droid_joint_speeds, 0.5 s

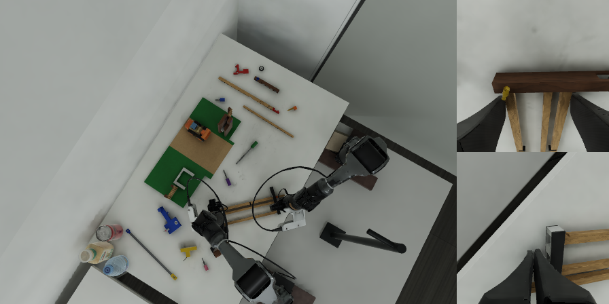R joints 70 100 -48 -11 30 -55, 131 -6 15, 18 16 -97, 70 67 24, 0. L joints -17 113 -71 -16 60 -52, 305 153 22, -17 -17 -97, 69 -73 1, 65. Camera 291 131 1440, 8 -14 -99, -86 -50 0

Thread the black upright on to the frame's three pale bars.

[-0.10, 0.20, -0.33, 0.08, 0.12, -0.19, 1.00, -0.01, 0.00, 0.00, 0.01, 0.00, 0.01, 0.72]
